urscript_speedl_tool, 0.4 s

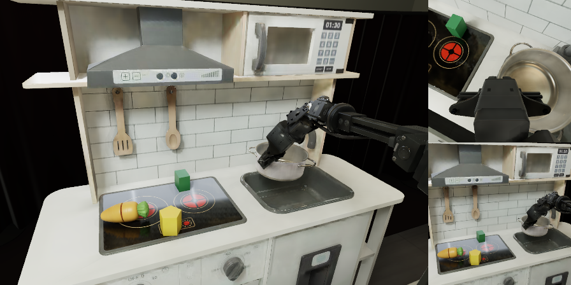R 122 260 538, -41 82 40, 69 -1 72, 9. Camera 351, 1 38 93, 100 -3 0

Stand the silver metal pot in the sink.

speedl(in_tool([-0.092, 0.068, 0.052, -0.01, 0.03, 0.01]), a=5)
rq_move(255)
